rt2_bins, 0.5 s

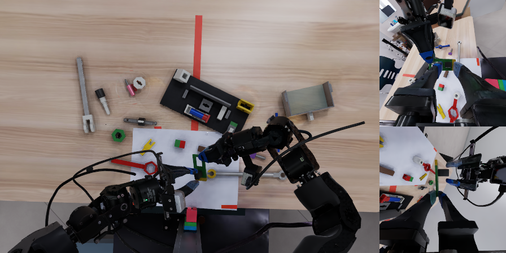R 224 -10 176, -29 80 -52, -41 38 83, 3. L 176 4 177, 30 -87 -39, -91 -15 -38, 23. Camera 222 20 1209, 7 0 -100, 4 -100 0

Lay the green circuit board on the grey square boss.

0 128 128 128 128 129 128 255 128 128 128 128 128 127 255
